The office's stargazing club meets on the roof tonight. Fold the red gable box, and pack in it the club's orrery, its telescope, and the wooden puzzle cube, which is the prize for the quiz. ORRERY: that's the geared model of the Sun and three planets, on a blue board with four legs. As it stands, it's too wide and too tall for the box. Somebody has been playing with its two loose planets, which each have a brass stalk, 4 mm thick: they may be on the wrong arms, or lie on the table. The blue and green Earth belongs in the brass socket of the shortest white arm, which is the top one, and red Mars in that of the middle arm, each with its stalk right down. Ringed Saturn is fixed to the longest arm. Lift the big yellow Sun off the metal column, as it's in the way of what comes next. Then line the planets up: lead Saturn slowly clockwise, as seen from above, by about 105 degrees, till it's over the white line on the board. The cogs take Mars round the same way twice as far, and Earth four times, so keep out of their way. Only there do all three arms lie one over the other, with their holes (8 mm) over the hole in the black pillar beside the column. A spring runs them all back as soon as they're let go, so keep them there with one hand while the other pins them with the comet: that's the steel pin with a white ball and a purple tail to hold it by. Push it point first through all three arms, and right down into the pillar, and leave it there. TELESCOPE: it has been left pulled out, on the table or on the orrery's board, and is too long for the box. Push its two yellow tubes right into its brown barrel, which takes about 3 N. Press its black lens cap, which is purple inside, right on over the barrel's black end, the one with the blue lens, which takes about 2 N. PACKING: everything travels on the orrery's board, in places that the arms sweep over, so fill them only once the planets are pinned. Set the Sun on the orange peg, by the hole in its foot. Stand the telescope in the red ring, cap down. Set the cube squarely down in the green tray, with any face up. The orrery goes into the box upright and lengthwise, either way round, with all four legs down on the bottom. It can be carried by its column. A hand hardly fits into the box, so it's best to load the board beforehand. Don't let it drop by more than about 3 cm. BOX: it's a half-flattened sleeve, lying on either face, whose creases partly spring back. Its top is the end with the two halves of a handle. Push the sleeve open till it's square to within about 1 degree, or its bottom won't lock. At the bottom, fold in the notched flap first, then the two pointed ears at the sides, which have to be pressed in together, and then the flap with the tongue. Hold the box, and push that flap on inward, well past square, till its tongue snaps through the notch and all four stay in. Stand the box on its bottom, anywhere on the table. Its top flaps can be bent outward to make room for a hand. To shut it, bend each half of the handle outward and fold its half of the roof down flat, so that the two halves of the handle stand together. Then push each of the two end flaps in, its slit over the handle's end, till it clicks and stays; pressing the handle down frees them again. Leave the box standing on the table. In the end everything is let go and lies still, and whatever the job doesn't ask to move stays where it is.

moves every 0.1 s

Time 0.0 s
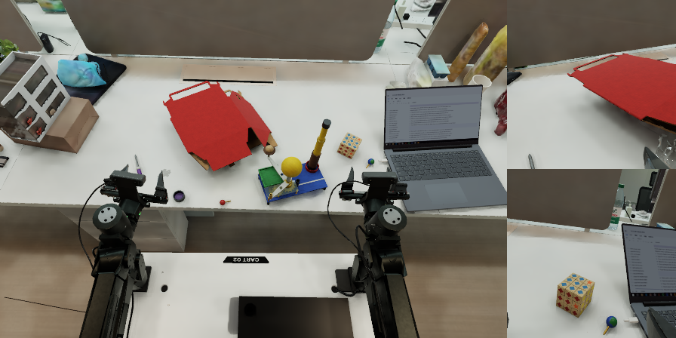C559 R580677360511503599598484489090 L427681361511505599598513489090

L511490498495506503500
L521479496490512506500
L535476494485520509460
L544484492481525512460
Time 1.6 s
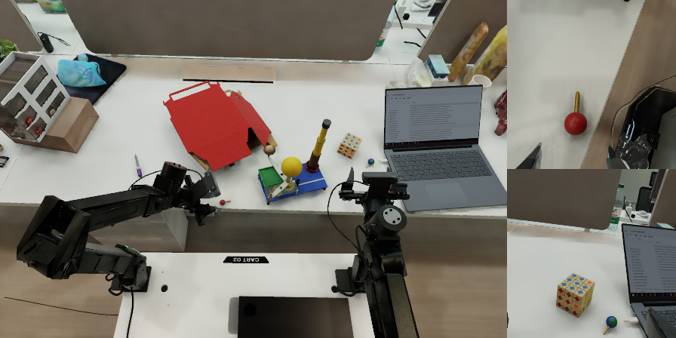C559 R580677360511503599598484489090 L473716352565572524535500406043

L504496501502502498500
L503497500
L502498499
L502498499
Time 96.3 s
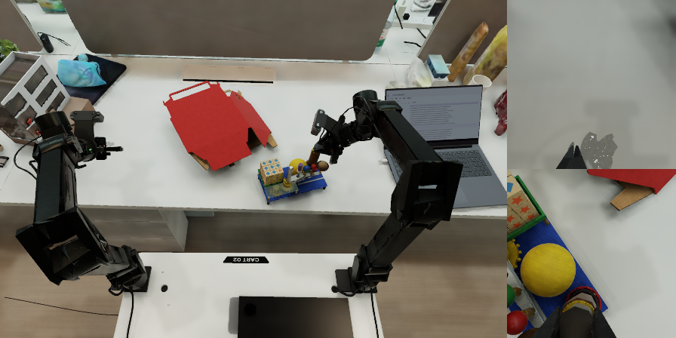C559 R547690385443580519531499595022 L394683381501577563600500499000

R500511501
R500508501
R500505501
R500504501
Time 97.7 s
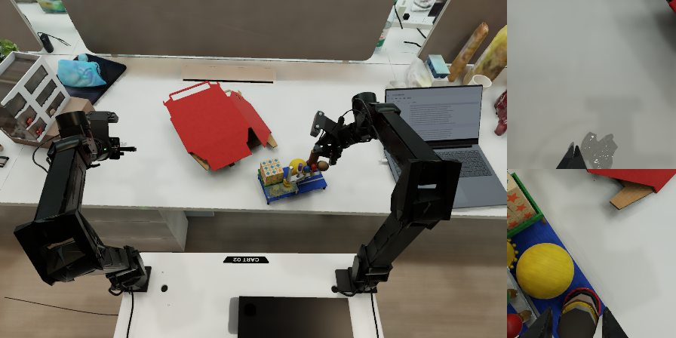C559 R547692385443580520531498595034 L404688384501579562600500498000

R503496498 L550527521497494500500
R507482497 L554530523497493500500
R512469497 L556531524498492500500
R498462513501498505465 L552528523498492500500
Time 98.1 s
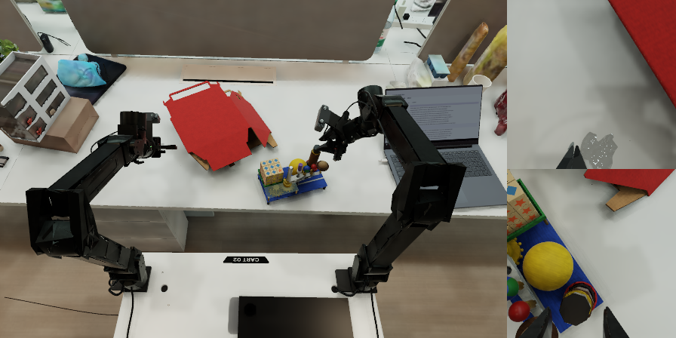C559 R549684387443580521531498595027 L427700392500582557600500500000

R482462529501496510465 L547525521498492500500
R470478541501495514480 L524512514500494500500
R467493544501495515500 L504502507502495500500
R467510548501495515500 L495497504502496501500
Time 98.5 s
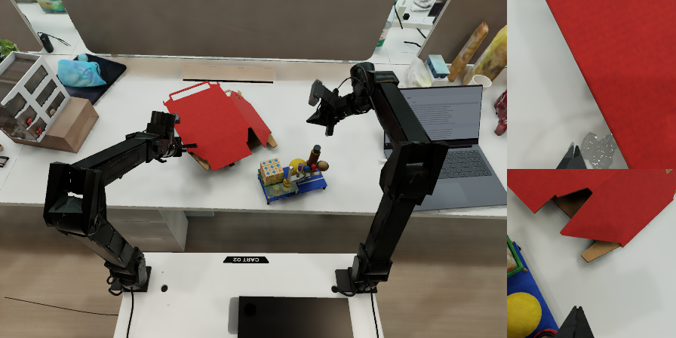C559 R539678403430569518525500597000 L437705396498583556600499504000

R466518551502495515500 L496498502501497501500
R468528549503496515500 L497499501
R469532547503496515500 L497499501
R473537544503496513500 L498499501
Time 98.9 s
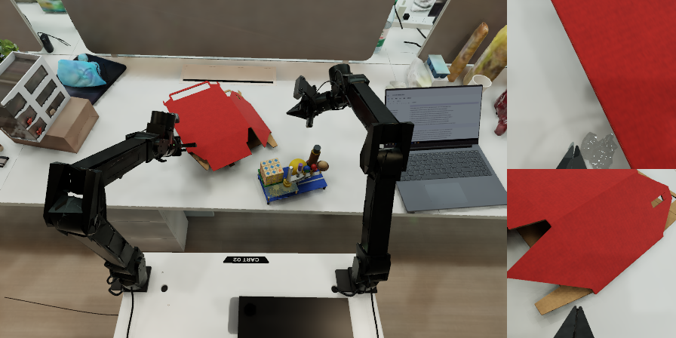C559 R527692422418556515519501598000 L437705397497583556600500506000

R476541540503497512500
R479544534503497511500
R481544531503497510500
R485538525503498508500
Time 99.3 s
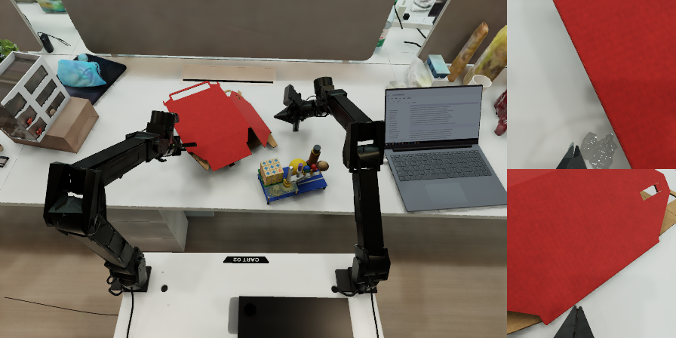C559 R519712434412545513516501599000 L436705397496582556600500506000

R488531519502498507500
R493513512502499505500
R498501504
R499493502
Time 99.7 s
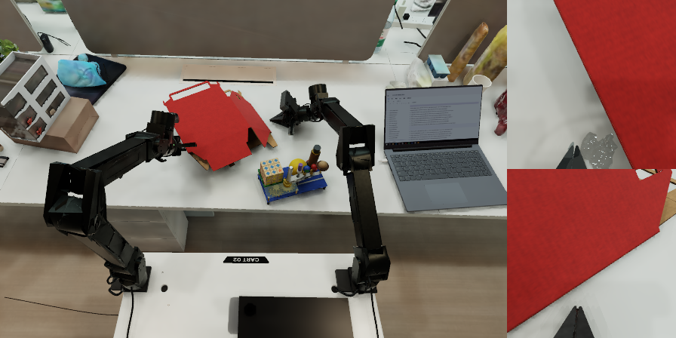C559 R517719438410541513515501599000 L436705397496583556600500507000

R500493501
R500494500
R500494500
R500495501
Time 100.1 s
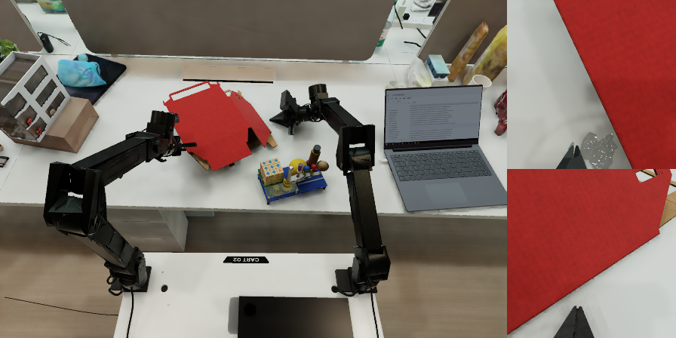C559 R517719438410541513514501599000 L436705397496583556600500507000

R501495501
R501496501
R501497501
hold
